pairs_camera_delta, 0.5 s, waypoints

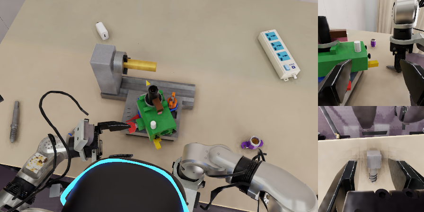R 66 200 670, -3 57 82, -97 -23 12, 41. L -75 82 612, 99 -10 6, 12 87 -48, 70. Camera 710, 0 -46 -89

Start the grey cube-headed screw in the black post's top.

R: position x=+1 y=+3 z=+5 rotation rx=+0.2 ry=+0.1 rz=-0.1 grip=-41 | L: position x=+0 y=+0 z=+0 rotation rx=-0.1 ry=+0.1 rz=+0.0 grip=+1
